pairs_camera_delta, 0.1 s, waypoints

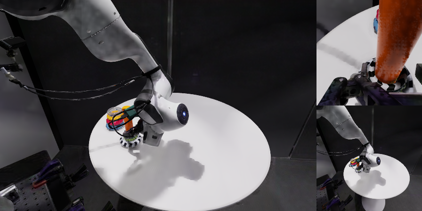R -130 118 774, -62 26 74, 64 -38 67, 75. Camera 541, -1 -88 -48

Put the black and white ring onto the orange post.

position x=-2 y=-3 z=+0 rotation rx=+0.0 ry=-0.2 rz=+0.1 grip=-1
